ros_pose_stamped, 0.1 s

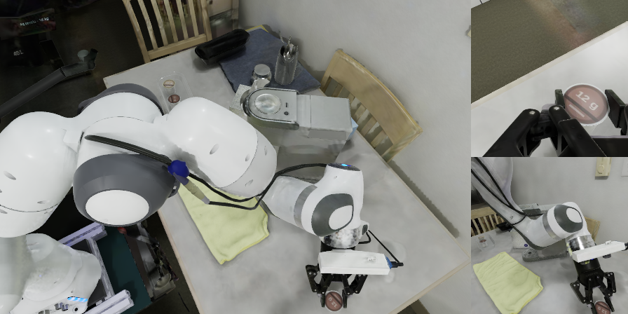R 536 -395 78, -34 -61 -71, -83 55 -7, 47. Camera 291 -336 888, 27 44 -86, 86 -51 0
pose: {position: {x: 0.5355, y: -0.3948, z: 0.0784}, orientation: {x: 0.428, y: -0.821, z: 0.208, w: 0.317}}
gripper: {position: 0.0472}

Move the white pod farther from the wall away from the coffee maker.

pose: {position: {x: 0.5355, y: -0.4040, z: 0.0724}, orientation: {x: 0.479, y: -0.745, z: 0.258, w: 0.385}}
gripper: {position: 0.0071}
